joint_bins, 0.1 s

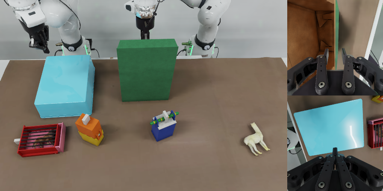R joints -107 59 133 -131 -39 84 -40, 378 -392 288, 0 1 -100, 99 -14 0, 1. L joints 47 -80 -60 -117 -66 74 83, 316 16 236, 8 1 -100, -100 -3 -8, 36. Camera 1052 -30 889, -59 4 -81, 4 100 2

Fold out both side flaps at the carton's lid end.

129 128 128 127 128 129 129 1 128 131 131 130 130 127 128 104
